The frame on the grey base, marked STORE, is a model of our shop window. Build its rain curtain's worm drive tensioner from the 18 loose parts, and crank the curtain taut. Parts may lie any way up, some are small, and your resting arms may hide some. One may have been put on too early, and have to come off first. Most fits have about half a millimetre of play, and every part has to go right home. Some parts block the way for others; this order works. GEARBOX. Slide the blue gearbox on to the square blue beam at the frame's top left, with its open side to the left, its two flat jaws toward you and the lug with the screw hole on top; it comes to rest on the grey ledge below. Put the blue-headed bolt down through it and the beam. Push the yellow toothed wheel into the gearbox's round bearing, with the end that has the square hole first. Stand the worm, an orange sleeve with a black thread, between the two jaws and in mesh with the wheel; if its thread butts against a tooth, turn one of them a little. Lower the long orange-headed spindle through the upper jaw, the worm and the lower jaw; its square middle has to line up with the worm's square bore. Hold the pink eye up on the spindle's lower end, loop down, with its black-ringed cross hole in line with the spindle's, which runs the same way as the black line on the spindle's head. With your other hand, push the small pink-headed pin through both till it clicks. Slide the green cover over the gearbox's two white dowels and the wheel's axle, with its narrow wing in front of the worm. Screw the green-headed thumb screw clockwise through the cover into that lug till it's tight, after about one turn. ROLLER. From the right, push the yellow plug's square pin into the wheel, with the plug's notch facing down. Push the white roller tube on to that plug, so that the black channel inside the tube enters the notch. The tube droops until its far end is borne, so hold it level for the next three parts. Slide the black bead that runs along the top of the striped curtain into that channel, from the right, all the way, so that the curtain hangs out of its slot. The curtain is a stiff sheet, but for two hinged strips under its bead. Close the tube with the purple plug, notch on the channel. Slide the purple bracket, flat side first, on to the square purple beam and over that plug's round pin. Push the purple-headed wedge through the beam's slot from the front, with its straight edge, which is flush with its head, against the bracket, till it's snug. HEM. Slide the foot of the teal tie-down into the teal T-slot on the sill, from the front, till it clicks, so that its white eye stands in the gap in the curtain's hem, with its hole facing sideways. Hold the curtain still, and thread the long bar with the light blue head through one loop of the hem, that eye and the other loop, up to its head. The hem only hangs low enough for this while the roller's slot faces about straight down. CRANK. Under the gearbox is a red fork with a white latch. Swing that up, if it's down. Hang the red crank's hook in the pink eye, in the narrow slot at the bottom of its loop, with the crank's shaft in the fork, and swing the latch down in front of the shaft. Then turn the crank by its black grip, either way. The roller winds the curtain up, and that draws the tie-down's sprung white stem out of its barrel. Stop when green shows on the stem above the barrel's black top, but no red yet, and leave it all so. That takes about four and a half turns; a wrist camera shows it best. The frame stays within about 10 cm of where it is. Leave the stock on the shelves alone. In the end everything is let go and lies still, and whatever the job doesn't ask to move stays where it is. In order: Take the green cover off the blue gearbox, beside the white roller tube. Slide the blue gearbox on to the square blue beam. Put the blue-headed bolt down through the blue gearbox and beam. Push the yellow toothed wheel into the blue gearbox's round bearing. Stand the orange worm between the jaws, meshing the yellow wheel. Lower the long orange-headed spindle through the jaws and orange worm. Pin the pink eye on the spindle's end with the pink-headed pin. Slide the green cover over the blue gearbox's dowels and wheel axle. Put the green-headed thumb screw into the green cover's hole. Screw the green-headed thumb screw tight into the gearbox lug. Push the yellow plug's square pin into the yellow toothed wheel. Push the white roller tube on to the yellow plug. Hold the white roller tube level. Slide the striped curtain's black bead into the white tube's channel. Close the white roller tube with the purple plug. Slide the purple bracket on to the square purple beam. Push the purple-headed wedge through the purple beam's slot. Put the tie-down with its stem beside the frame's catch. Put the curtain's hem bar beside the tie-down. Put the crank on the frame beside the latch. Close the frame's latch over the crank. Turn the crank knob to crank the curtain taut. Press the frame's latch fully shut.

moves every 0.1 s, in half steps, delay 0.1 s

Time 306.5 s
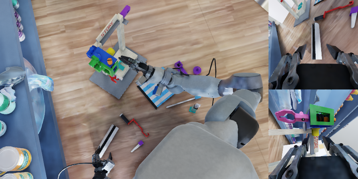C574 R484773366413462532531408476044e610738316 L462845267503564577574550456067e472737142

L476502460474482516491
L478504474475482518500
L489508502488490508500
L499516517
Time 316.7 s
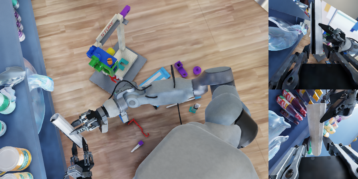C574 R435758281415486449546433441042e586744325 L444769275478511597588460525042e503726130

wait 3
L500500500500500500514
L500500500500500500512
L500500500500500500511
hold
hold
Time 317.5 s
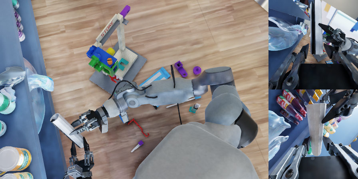C574 R435758281415486449546433441042e586744325 L444769275478511597588460525053e503725130

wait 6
L505498479
L510496461
L511498456
L508500473
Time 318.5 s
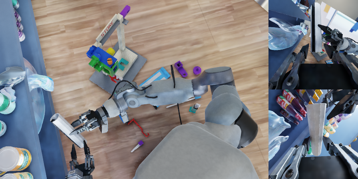C574 R435758281415486449546433441042e586744325 L445768270478511597588460525053e504722128

L506500480
L508498479
L506498478
L505500482
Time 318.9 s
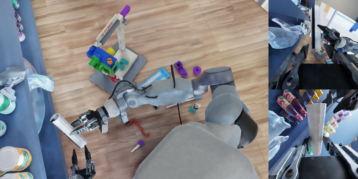C574 R435758281415486449546433441042e586744325 L446768266478511597588460525053e506718125

L505500485
L505500485
L506500483
L505500485
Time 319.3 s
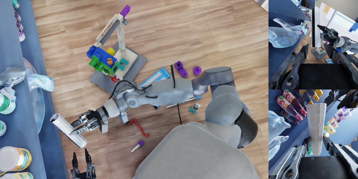C574 R435758281415486449546433441042e586744325 L446768263478511597588460525053e506716124

L503500492
hold
hold
hold
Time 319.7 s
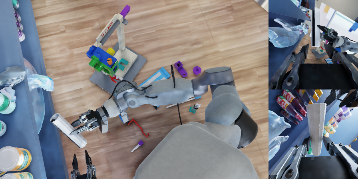C574 R435758281415486449546433441042e587743326 L447768262478511597588460525053e507715124

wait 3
R511504509510500496490 L511476514504504507500
R522510518520500492490 L520452530507508516500
R528508524523498492490 L527436540508510520500
R515500510513498496490 L516458526505506511500
R519502518514498495490 L516460529505506511500
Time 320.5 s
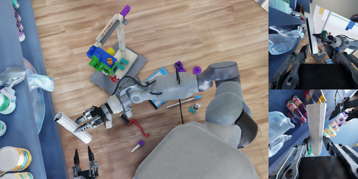C574 R439761285415497448542439434042e591738330 L450758267482505598593469519053e506715124

R532508522520498492490 L520452536506510519500
R536510532524498491490 L524440543509510522500
R541508532524498491490 L524442543508510526500e502528517
R548510540527496491490 L524442546509510527500e502532520
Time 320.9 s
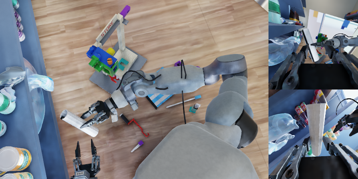C574 R446763290416511447540447425042e597731334 L455750274489500599598483511053e505718125

R541508535522496491490 L517452539508506520500
R540506537520498492490 L517458536505504520500
R545508540523496492490 L519460537503506524500
R548512543523496489490 L517458539505506523500
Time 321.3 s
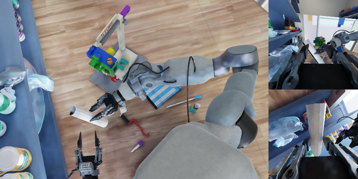C574 R456767299418526448538457418042e604721338 L459741282494495600600499506053e504724129

R547508544522496491490 L514464539505504523500
R550510544522496491490 L516466537503504524500
R552512550522496491490 L514466539503504524500
R529504528513498496490 L508476523502502514500
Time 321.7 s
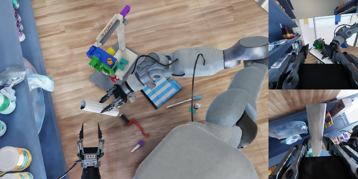C574 R466769308422539451538467413042e610711341 L462735289498493600599517503053e501729132

R530504529513498496490 L508480523500502514500
R543508537517494492490 L510482531498502521500
R552512553520494489490 L513470537501502524500
R527502532511498495490 L508478523501502513500
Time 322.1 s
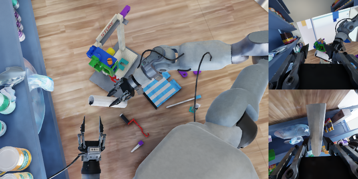C574 R474771316426549454539475411042e614703342 L463732294500495600595530501053e499733135

R529504531511498495490 L508480523501502513500
R540508539516494493490 L509486530498502521500
R551510557520494492490 L512478536498502524500
R529504536513498496490 L508482523500500514500
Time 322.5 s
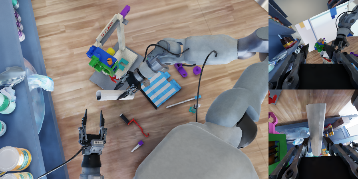C574 R482773324430557457541482410042e617697342 L465730299502497600591542499053e496737139

R529504536511498495490 L508482523500500514500e494522522
R538508544516494493490 L509488530495500521500
R546508561519494494490 L510480537495502524500
R526504539510498496490 L509484524498502513500
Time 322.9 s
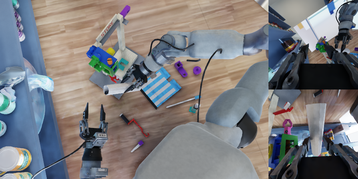C574 R489774332434564461543490410042e620691342 L466728304502501600584554498053e492742144

R526504539511496495490 L508486523498502513500
R537508548516494493490 L509492530494502520500
R545508565520494492490 L512484536495502524500
R527504540511496495490 L509486522497502514500
